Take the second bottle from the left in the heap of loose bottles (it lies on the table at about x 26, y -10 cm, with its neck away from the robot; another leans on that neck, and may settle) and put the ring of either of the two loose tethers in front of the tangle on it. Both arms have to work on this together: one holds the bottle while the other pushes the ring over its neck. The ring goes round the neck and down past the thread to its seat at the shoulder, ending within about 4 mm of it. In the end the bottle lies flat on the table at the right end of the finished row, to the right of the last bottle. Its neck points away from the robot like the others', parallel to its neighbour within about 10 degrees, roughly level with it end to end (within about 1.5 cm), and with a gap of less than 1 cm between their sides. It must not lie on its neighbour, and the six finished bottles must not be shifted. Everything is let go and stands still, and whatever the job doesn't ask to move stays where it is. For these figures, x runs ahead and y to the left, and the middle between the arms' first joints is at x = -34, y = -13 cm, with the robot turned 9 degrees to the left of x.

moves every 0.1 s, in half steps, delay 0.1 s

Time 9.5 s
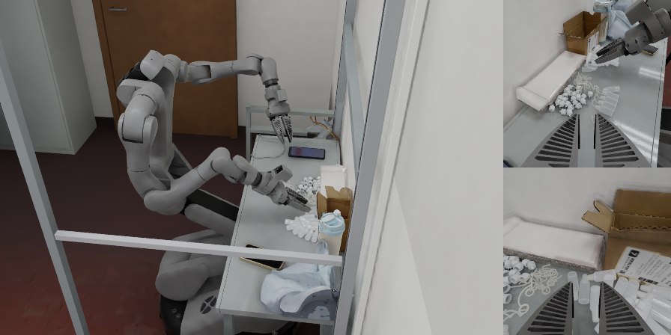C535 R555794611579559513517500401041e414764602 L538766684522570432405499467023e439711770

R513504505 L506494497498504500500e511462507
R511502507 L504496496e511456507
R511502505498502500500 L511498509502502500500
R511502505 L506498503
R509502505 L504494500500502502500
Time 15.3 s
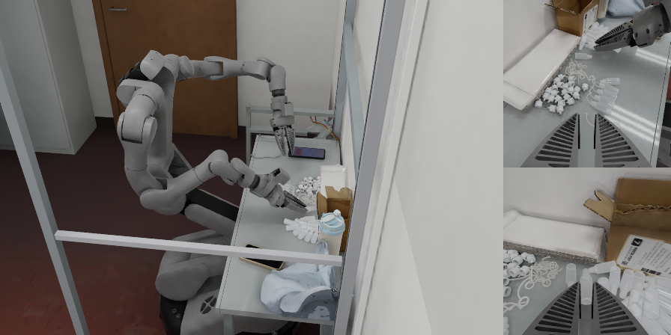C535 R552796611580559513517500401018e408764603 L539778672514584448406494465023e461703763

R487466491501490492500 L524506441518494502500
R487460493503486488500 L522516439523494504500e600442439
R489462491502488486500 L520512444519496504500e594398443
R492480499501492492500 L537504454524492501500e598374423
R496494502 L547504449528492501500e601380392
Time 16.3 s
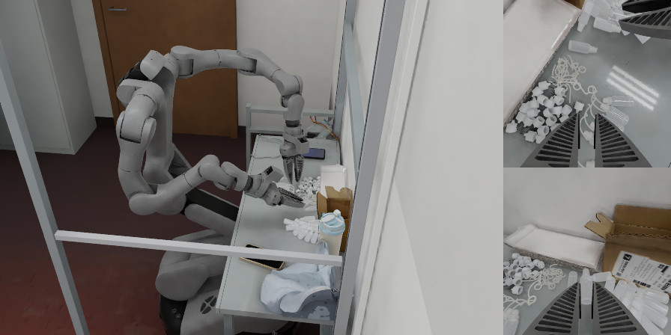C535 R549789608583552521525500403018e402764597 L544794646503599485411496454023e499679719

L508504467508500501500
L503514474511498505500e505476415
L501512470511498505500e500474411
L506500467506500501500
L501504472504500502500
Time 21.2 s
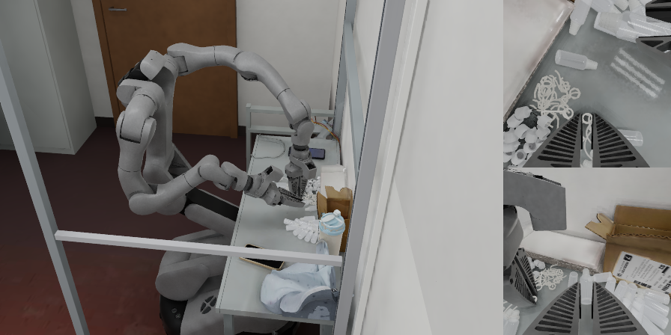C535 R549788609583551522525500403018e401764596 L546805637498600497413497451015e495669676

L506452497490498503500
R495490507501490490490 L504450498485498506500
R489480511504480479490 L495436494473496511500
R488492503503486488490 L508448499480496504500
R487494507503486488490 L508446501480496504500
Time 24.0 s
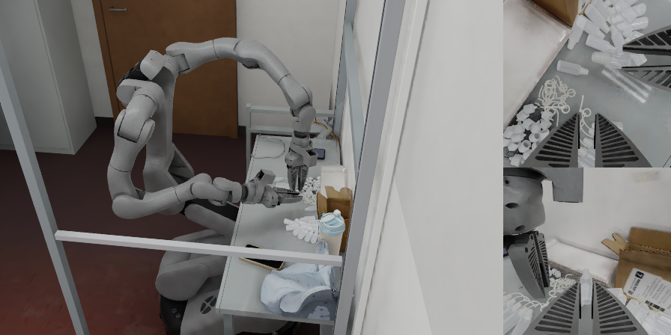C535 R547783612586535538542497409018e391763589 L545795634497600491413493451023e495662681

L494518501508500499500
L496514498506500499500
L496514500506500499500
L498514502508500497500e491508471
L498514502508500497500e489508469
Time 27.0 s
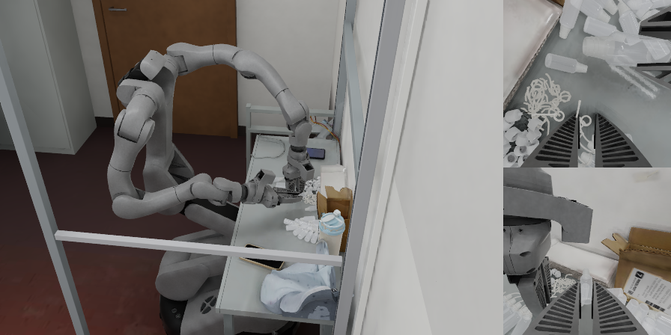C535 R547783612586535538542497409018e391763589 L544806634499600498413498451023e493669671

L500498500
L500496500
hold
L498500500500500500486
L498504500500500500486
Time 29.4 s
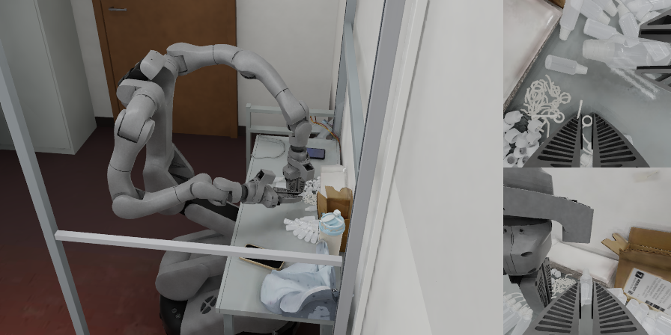C535 R547783612586535538542497409018e391763589 L544806633499600497413498451015e493669671

L498502504
L498502504
L498502504500500500505
L498502504
L498502504
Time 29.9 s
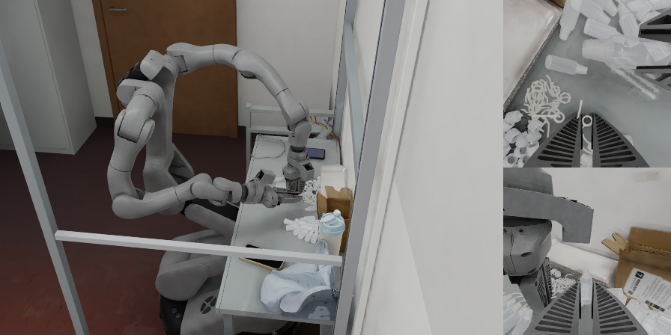C535 R547783612586535538542497409018e391763589 L544806633500600497413498451015e494668672

L498502502
L498502502
L498502504
L498502504
L498502502
L496472502494500505500
L496442502489498505500
L508452503492498501500
R495490507503490490490 L506448503485498506500
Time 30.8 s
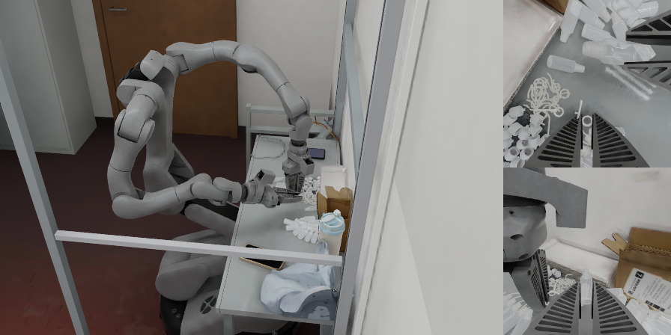C535 R547783612586535538542497409018e391763588 L544800634498600493413494450015e495663678

R489480511504480479490 L498434500473498511500
R491490507502486486490 L509448505481496506500
R489492509502486486490 L509446507481496506500
R487482513504480479490 L502434504471498511500
R491488507502486486490 L507446505479496506500e504486570
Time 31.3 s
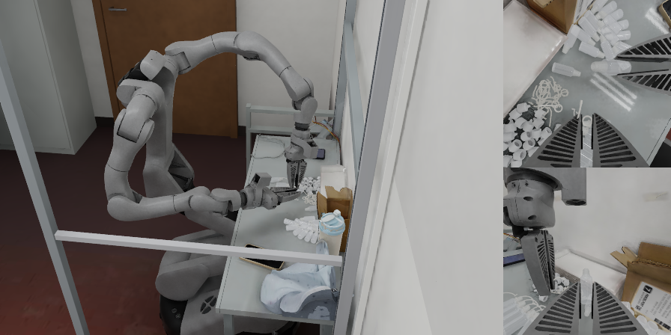C535 R544779615583519553555492417018e389763584 L543785633488595471416475452015e496656692

R493488507502486486490 L507446507479496506500e501492568
R491478511504480479490 L497438512473496513500
R494484505502486484490 L503452510479496508500
R494482505502486484490 L505450510479496506500
R491478511504482481490 L501440508475496511500
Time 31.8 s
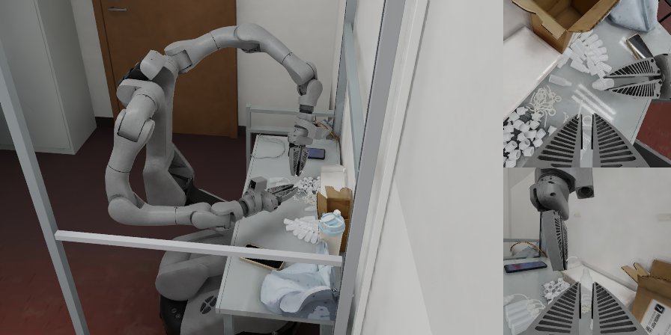C535 R541776618576507564564486425018e393763580 L543771634483586452420459456015e496653707

R496482504502486484490 L505450510481496508500
R498482504502486484490 L507460507481496506500e499510542
R495482509502484484490 L504460504479498506500e499516542
R497482508502486486490 L501468506481496508500
R499486506503492490490 L501478506487498505500
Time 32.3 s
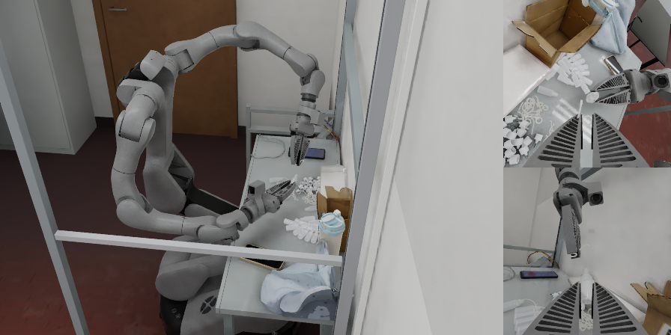C535 R540772619567495574572478434018e400764578 L543759634479574436424446463015e495655717

R499488506503492490490 L500490496489498505500
R497488508503490490490 L499500488490498503500
R499488508501492492490 L495502487492498505500
R499488508501494494490 L495502489492500505500
R499490506501494494490 L495502490494500503500
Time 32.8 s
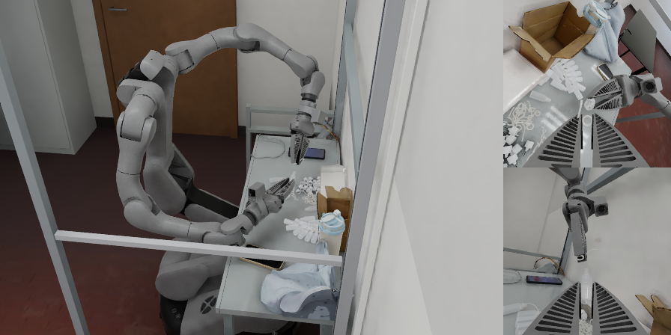C535 R539770620562490578574474438018e406764577 L542758632477568430427441467015e495658719

R499492506501494494490 L495502490494500503500
R499492506501494494490 L495500489494500503500
R499490506501494494490 L495500489494500503500
R500492504e508498485 L499498494
R502494504e500498486
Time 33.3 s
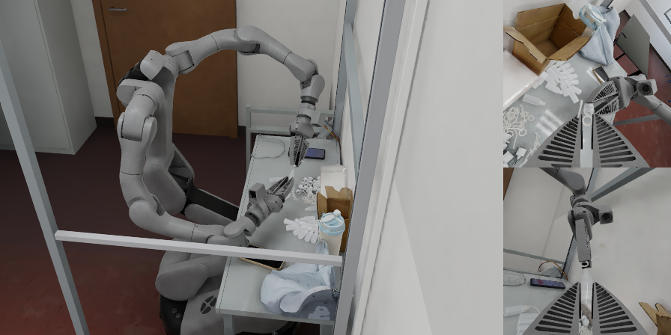C535 R538768621557486581576472441018e410764577 L541759630476565428427439469015e496660720

R502498498
hold
hold
hold
hold
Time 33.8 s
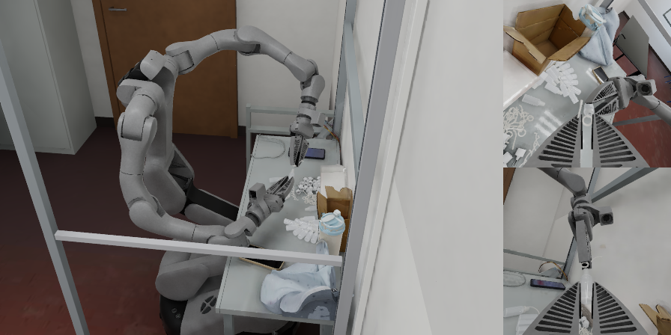C535 R538768621557486581576471441018e410764575 L542759630476565428428438469015e496660719

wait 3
L498498496
L497496492
L497500490
L497506492
L495508494
L495508494
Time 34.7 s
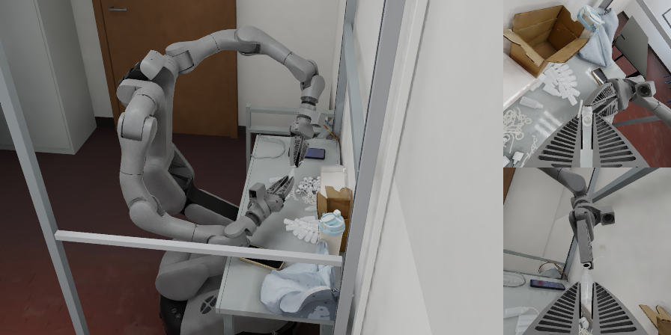C535 R538768621557486581576471441018e410764575 L541759628476565428428438469015e496660719

L496504496
L498502498
hold
hold
L500502496
L500504496
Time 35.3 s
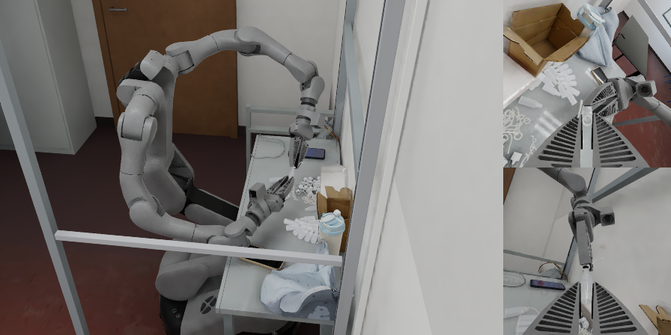C535 R538768621557486581576471441018e410764575 L541759628476565428428438469015e496660719

L500504496
L500504496
L500504496
L500504496
L500504496
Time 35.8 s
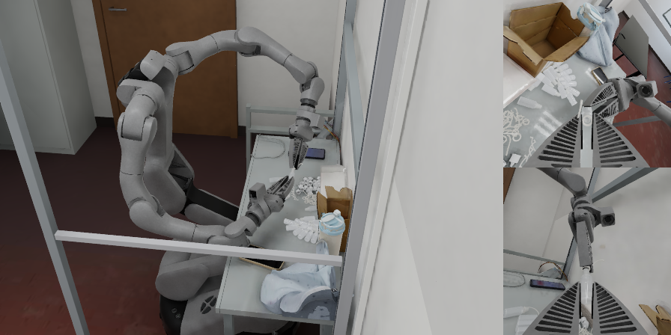C535 R538768621557486581576471441018e410764575 L541760627476565428428438469015e497661718

L498504496
L497506494
L495508490
R498498504 L500500500
L500500500
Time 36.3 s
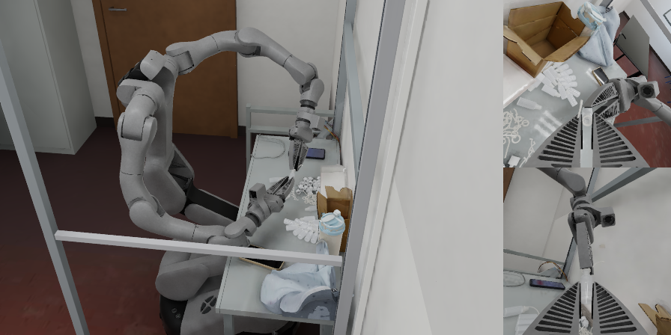C535 R538768621557486581576471441018e410764575 L541761626476565427428438469015e497661718

hold
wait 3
L498504498
L498506496
L497506494
L497504494
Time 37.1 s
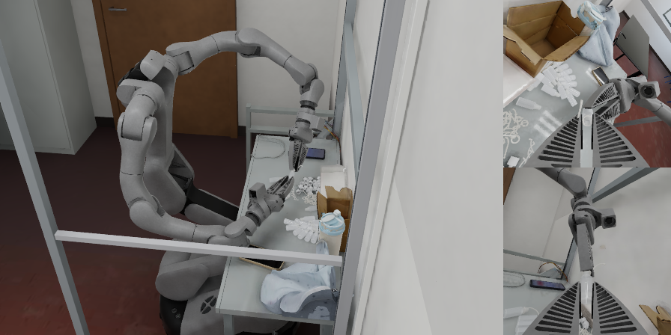C535 R538768621557486581576471441018e410764575 L540762626476565428428438469015e497661718

L497504494
L497504494
L498502496
hold
hold
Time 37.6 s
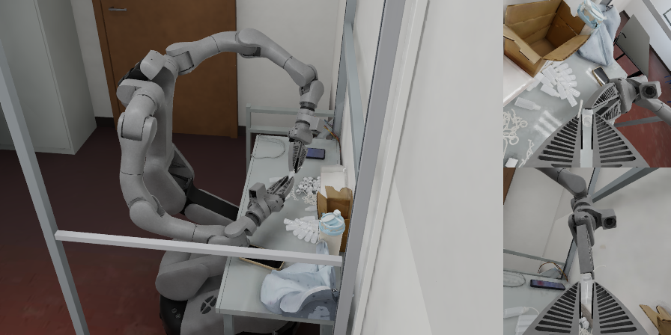C535 R538768621557486581576471441018e410764575 L540762625476565428428438469015e497662717

hold
L500500498500500500516
L500498498500500500516
L500498498500500500510
hold
hold
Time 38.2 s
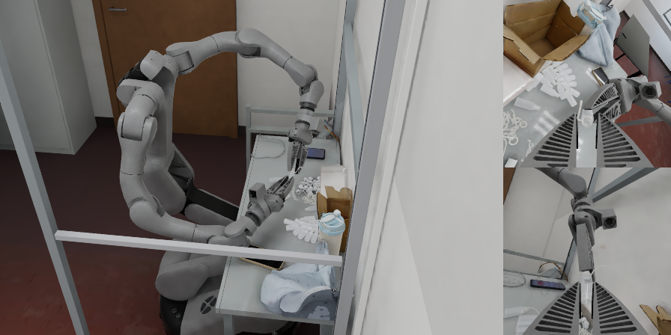C535 R538768621557486581576471441018e410764575 L540762625476565428428438469029e497661718

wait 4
L506486515
L511470531
L522466554500498498531
L525468566500498498531
L522476554502500500515
R500510502501506512490e472498487 L522476554
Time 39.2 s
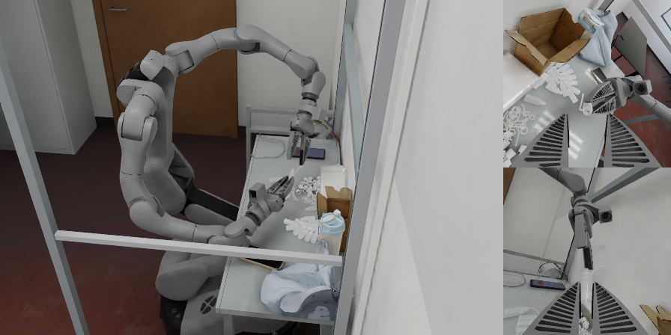C535 R538768621557486581576471441018e408763575 L543754635476564427428438469059e495659721

R498520504502510522490e448496486 L523474562e494500521
R490526505502506522490 L522478556e494502523
R490530505503508526490 L509494531
R494532503503512532490 L503504514
R492536505502512536490 L501504508
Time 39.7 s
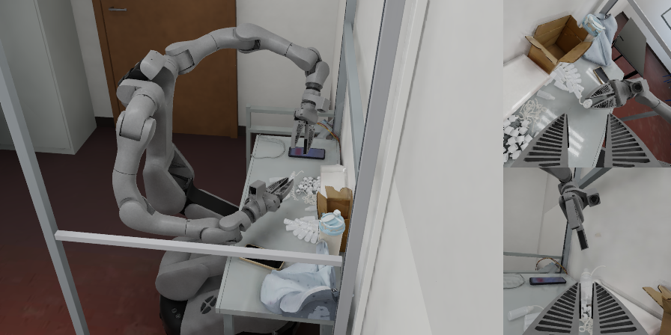C535 R538774623566498575575489434018e399763573 L547750643476564427427438469060e495658723

R492536505502512536490 L501506508
R492534505504512534490 L501506508
R492534505504514534490 L501506506
R492532505504514536490 L500504504
R490532505504512536490
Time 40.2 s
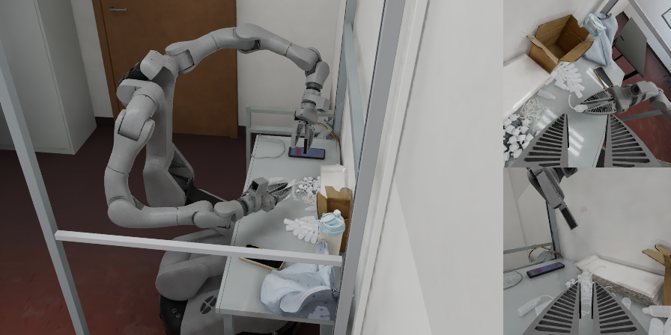C535 R537782625572518567566514426018e391762574 L547750644476565428427438469060e495658723

R492532505504512534490
R495530507504512534490
R497528506504512534490
R499526506502514534490
R499526506504514534490
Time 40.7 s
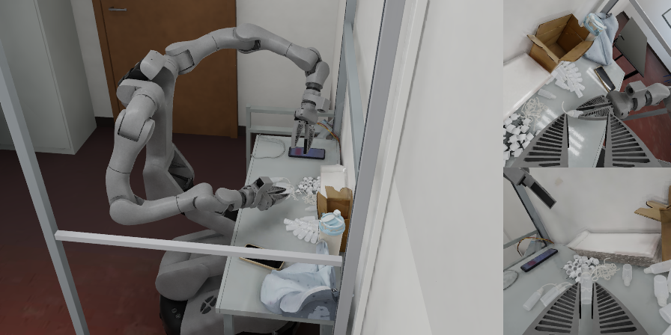C535 R535792626570539559549534420018e394763579 L547750644476565428428438469060e495658723

R497522508505512532490
R499522508503510528490
R499520510503508524490
R503508506503506514490
R503508506
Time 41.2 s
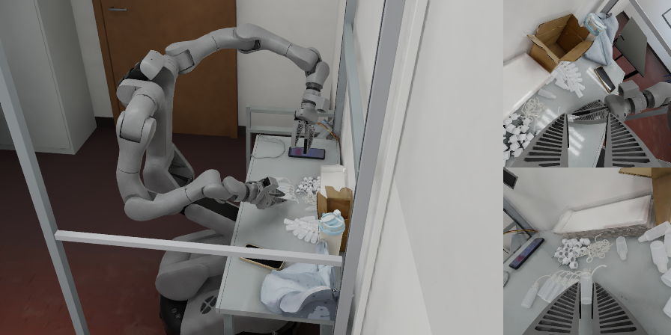C535 R533797628564553555533545417018e403765587 L547750644476565428428438469060e495658723

R500514504
R498516504e488500481
R498516502e487498477
R498514498
R500510500
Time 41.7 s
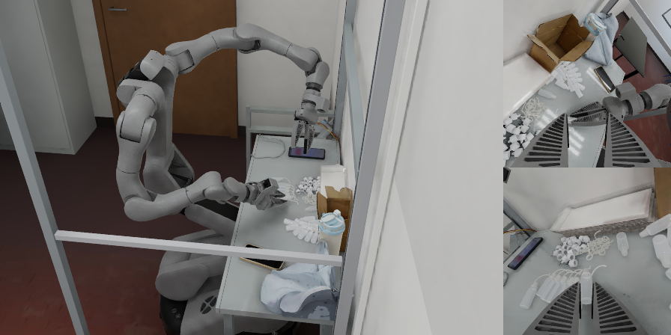C535 R533800629565553555532546417018e403765586 L547750644476565428428438469060e495658723

R500510502
R500512500
R500512500e494498481
R500508498e494498481
R500504496
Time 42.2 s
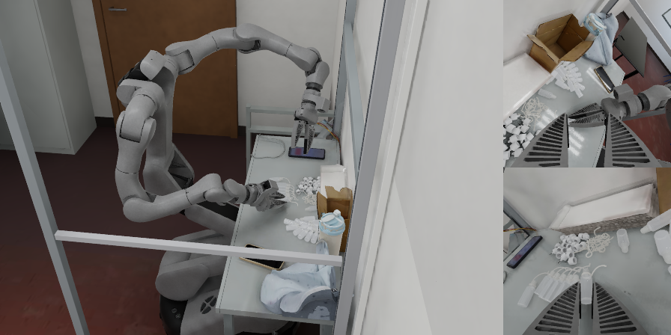C535 R533802630564553555532546417018e402765584 L547750644476565428428438469060e495658723

hold
hold
hold
hold
hold
R500500500500500500514
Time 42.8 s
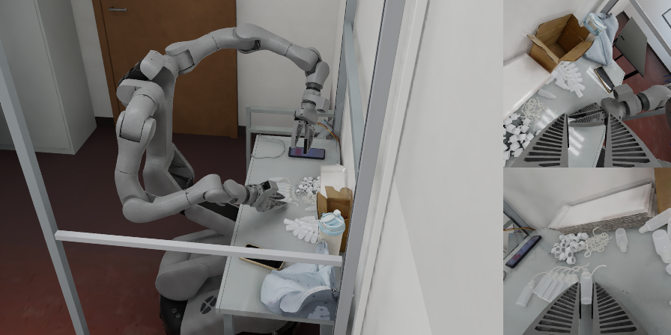C535 R533802629565553555532546417018e402764584 L547750644476565428428438469060e495658723

R500500500500500500506
hold
hold
hold
hold
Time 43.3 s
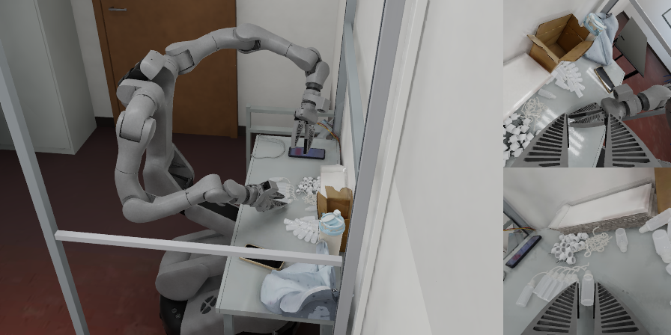C535 R533802629565553555532546417024e401764583 L547750644476565428428438469060e495658723

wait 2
R493492495
R487482487
R484478482
R482480484
R476464468498500500527e491496469
R471450453498500500527e493494456
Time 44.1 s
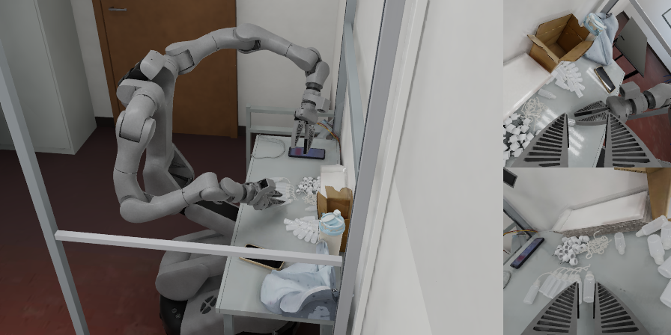C535 R530795625565552555532547418035e401764581 L547750644476565428428438469060e495658723

R467448441496498500515
R466446445
R479468472
R491490495e499498488
R498496500e497498490
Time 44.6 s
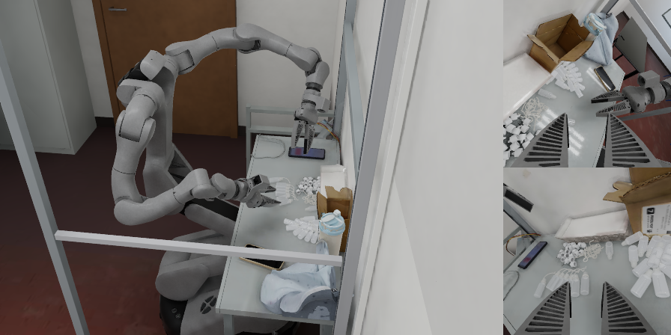C535 R524786616564553555533546417049e401763575 L547750644476565428428438469060e495658723

R501500494
hold
hold
hold
hold
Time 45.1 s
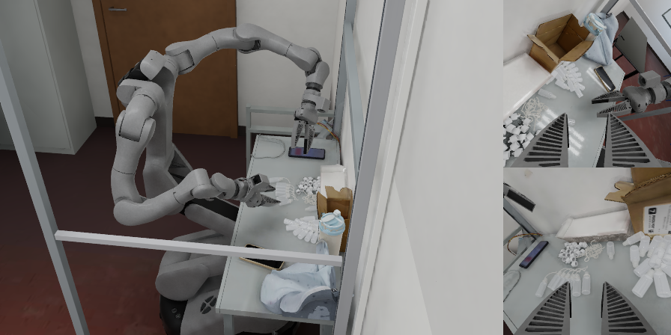C535 R524786615564553555533545417049e401763574 L547750644476565428428438469060e495658723

hold
hold
hold
hold
hold
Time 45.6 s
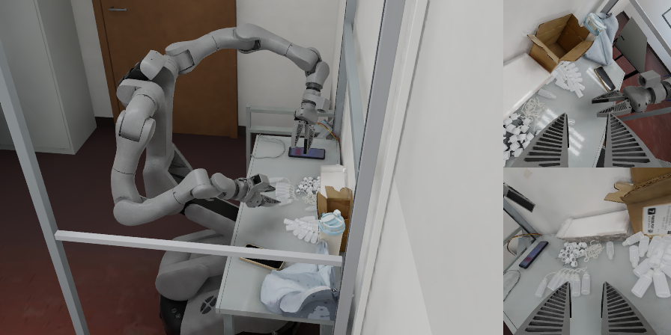C535 R524786615564553555533545417049e401763574 L547750644476565428428438469060e495658723

hold
hold
hold
hold
